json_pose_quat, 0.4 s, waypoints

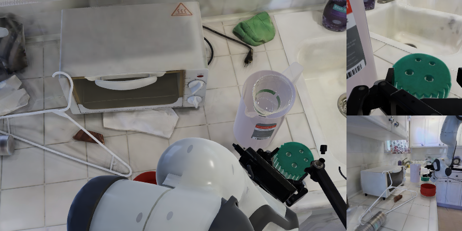R 483 -409 63, 56 -76 -34, -80 -59 0, 87. Camera 129 -67 1076, 46 -6 -89, -12 -99 0
{"arm": {"position": [0.483, -0.409, 0.063], "rotation": [0.259, 0.731, -0.369, 0.512], "gripper": 0.087}}

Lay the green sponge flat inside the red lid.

{"arm": {"position": [0.487, -0.414, 0.043], "rotation": [0.261, 0.730, -0.366, 0.514]}}
